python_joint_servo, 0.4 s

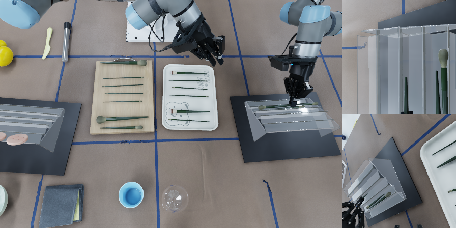R joints 17 -37 85 -54 86 110, 384 208 197, 33 60 -72, -35 -63 -69, 27. L joints -37 -82 -105 -140 -78 23, 507 499 108, 65 2 -76, -76 -4 -65, 7. Camera 847 -13 808, -40 8 -91, 6 100 6
right.servo_j([0.289, -0.638, 1.488, -0.947, 1.503, 1.920])
right.gripper.move(0.027)
left.servo_j([-0.650, -1.426, -1.832, -2.444, -1.362, 0.409])
left.gripper.move(0.007)

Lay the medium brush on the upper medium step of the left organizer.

right.servo_j([0.441, -0.683, 1.420, -1.162, 1.705, 2.205])
left.gripper.move(0.000)
